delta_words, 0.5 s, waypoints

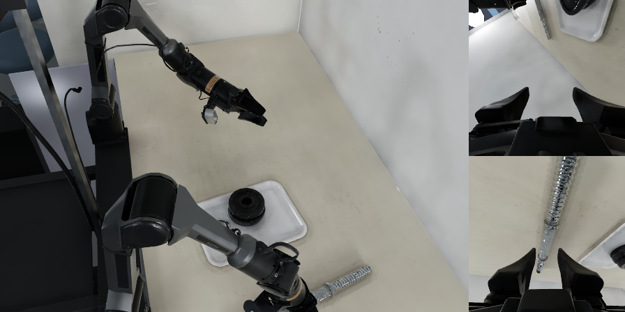R 128 918 454, 25 93 26, -60 -6 79, 41. L 63 796 889, 81 24 -53, 10 84 53, 85. Camera 994, 0 73 69, 100 0 0

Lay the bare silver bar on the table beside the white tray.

R left 5 up 31 near 4 tipnear 2 ccw 6 tipright 1 open 1 L tipaway 0 close 1
